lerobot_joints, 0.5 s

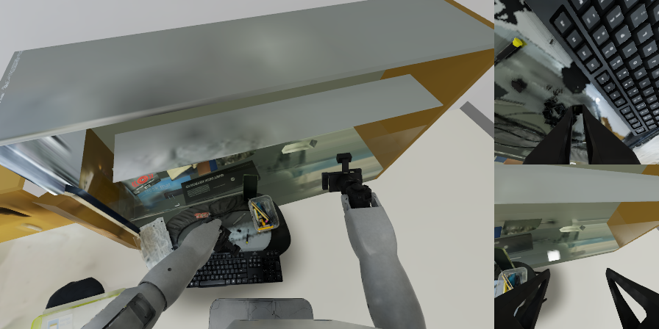R joints 7 -8 1 97 1 -40 1, 586 -278 346, 77 -6 -63, 3 -99 14, 89. L joints 10 22 -46 -58 -66 -5 51, 401 188 36, 1 0 -100, -82 57 -1, 16. Torso joints -240. Base. Camera 161 61 1088, 53 0 -85, 0 -100 -1
{"right_j1.pos": 6.8, "right_j2.pos": -8.2, "right_j3.pos": 0.6, "right_j4.pos": 96.7, "right_j5.pos": 0.5, "right_j6.pos": -39.5, "right_j7.pos": 0.7, "right_grip.pos": 99, "left_j1.pos": 9.7, "left_j2.pos": 22.3, "left_j3.pos": -46.1, "left_j4.pos": -57.8, "left_j5.pos": -66.3, "left_j6.pos": -5.5, "left_j7.pos": 51.2, "left_grip.pos": 18, "t1.pos": -240.0, "forward.pos": 0.0, "left.pos": 0.0, "turn_left.pos": 0.0}

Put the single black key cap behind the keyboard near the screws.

{"right_j1.pos": 6.8, "right_j2.pos": -8.2, "right_j3.pos": 0.6, "right_j4.pos": 96.7, "right_j5.pos": 0.5, "right_j6.pos": -39.5, "right_j7.pos": 0.7, "right_grip.pos": 99, "left_j1.pos": 8.9, "left_j2.pos": 21.9, "left_j3.pos": -43.8, "left_j4.pos": -58.2, "left_j5.pos": -64.9, "left_j6.pos": -0.8, "left_j7.pos": 52.4, "left_grip.pos": 10, "t1.pos": -240.0, "forward.pos": 0.0, "left.pos": 0.0, "turn_left.pos": 0.0}
